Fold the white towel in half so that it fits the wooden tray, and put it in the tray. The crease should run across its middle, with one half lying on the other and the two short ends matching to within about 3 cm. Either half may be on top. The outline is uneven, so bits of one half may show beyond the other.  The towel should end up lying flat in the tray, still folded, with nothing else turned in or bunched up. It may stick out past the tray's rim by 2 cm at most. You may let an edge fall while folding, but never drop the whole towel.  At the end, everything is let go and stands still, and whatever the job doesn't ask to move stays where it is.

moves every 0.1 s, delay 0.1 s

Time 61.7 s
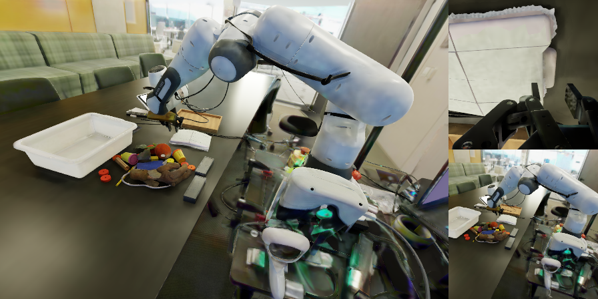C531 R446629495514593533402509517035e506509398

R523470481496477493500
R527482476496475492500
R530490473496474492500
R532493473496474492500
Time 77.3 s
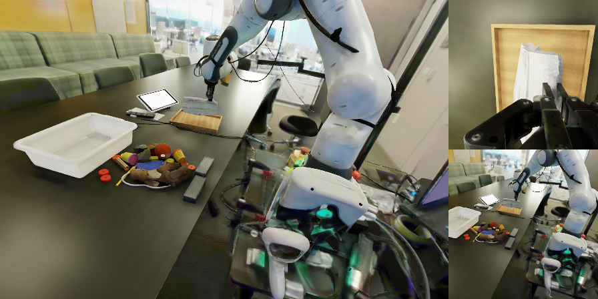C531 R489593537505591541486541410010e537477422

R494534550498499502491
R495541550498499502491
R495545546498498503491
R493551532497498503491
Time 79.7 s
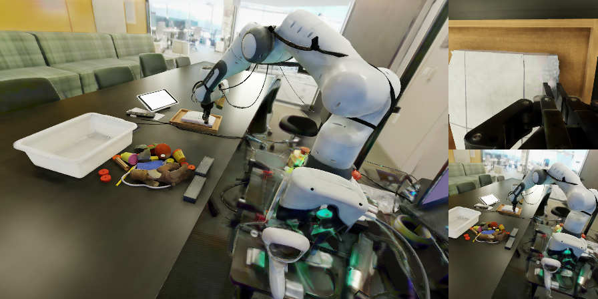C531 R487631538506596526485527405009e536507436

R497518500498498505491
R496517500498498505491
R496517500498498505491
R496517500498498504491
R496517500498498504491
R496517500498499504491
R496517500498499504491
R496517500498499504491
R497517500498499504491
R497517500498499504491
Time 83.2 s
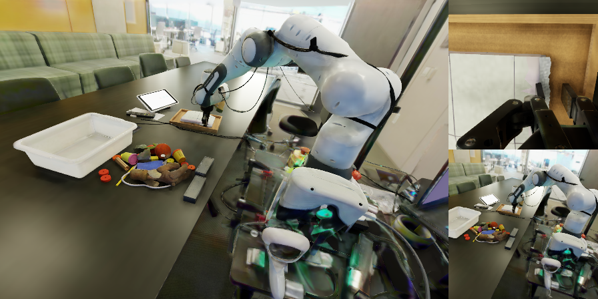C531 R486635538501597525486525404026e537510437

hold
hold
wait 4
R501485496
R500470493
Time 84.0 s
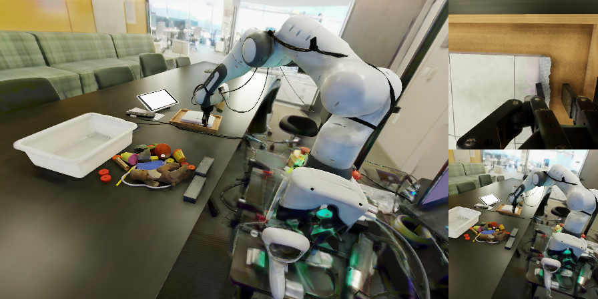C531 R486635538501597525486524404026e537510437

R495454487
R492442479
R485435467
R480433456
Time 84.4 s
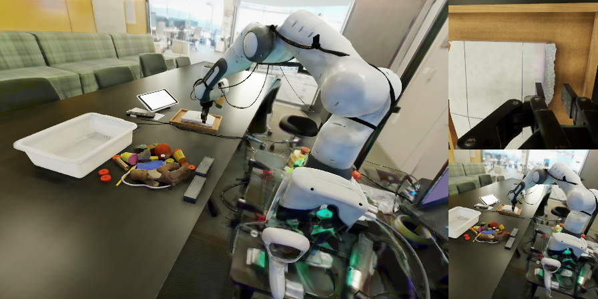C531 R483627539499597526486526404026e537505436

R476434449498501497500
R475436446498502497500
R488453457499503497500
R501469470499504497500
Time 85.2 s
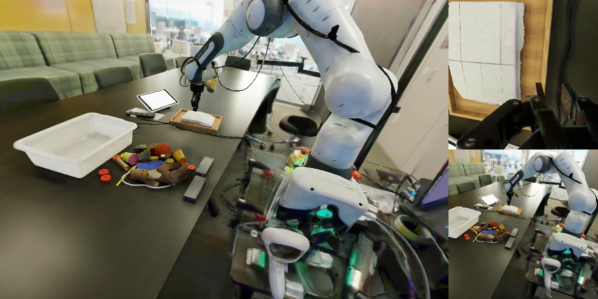C531 R470607526499597524488523403026e534488427

R511491493501503498500
R510490493501503498500
R510489493501503498500
R510489493501503498500
R510489493501503498500
R510489493501503498500
R510490493501503498500
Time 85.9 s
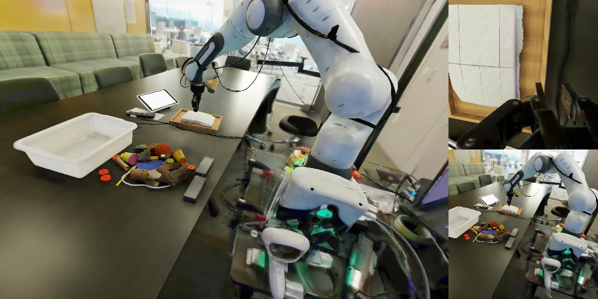C531 R470607525499597523488523403026e534488427

R509491493501503498500
R508494493501502498500
R507498493
R507501494
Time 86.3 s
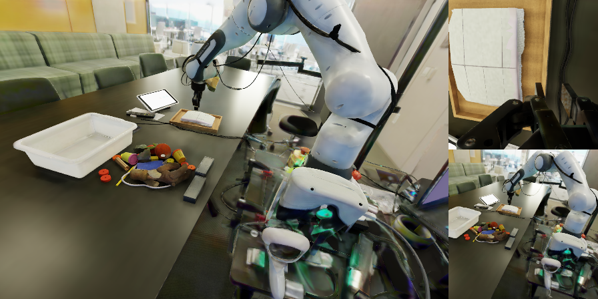C531 R471604525499597524486524404026e534486426

R506502495
R505501495
R505501496
R504500496
R505500496
R505500496
R505501496
R504501496
R504501496
R504501496
R504501496
R504501496
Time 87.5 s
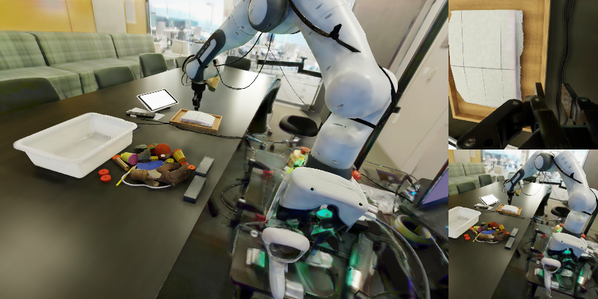C531 R472604525500597524486524404026e534485426

R504500496
R503499497
R502499499
hold
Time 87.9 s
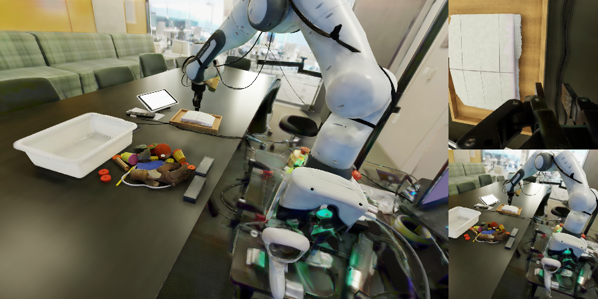C531 R473605523502597524486524404026e534485425

hold
hold
hold
hold
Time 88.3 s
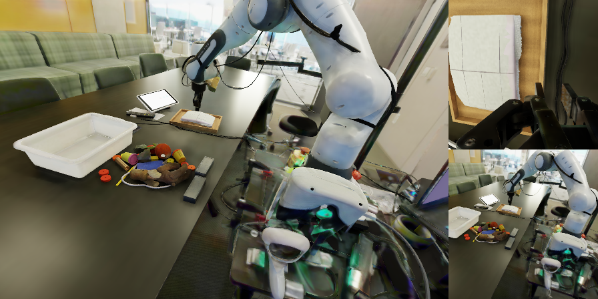C531 R473604523502597524486524404026e534484425

done
